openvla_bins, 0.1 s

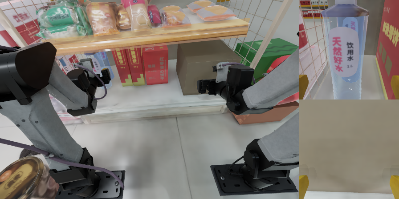R 293 -83 588, 1 -41 91, 99 -9 -5, 94. L -274 -137 619, -14 -69 71, 99 -16 4, 94. Camera 481, -9 -71 -70

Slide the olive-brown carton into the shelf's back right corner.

127 117 126 135 127 127 254 128 128 128 128 128 128 255
